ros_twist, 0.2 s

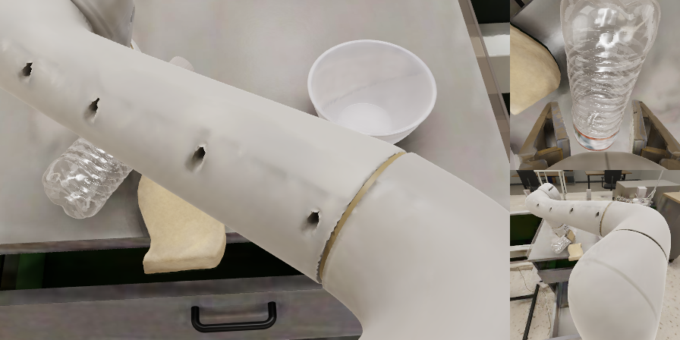R 663 130 32, 35 -7 -93, 45 89 10, 86. Camera 160 2 649, 59 1 -81, 1 -100 0

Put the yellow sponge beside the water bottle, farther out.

twist: {linear: {x: -0.002, y: -0.003, z: 0.103}, angular: {x: 0.00, y: 0.00, z: 0.02}}
gripper: {position: 0.086}
